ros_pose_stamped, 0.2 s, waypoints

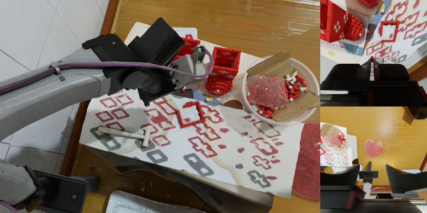R 272 -451 320, 47 -3 -88, -1 -100 2, 87. L 298 139 80, 16 -30 -94, -90 -44 -1, 6. Camera 132 49 639, 23 14 -96, 19 -98 -9
right_pose: {position: {x: 0.2724, y: -0.4511, z: 0.3202}, orientation: {x: 0.969, y: -0.004, z: 0.245, w: 0.013}}
right_gripper: {position: 0.0870}
left_pose: {position: {x: 0.2984, y: 0.1387, z: 0.0803}, orientation: {x: 0.836, y: -0.521, z: 0.149, w: 0.086}}
left_gripper: {position: 0.0061}

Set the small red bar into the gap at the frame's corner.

right_pose: {position: {x: 0.2725, y: -0.4511, z: 0.3203}, orientation: {x: 0.969, y: -0.004, z: 0.245, w: 0.013}}
left_pose: {position: {x: 0.3006, y: 0.1180, z: 0.0647}, orientation: {x: 0.847, y: -0.510, z: 0.129, w: 0.078}}
left_gripper: {position: 0.0000}
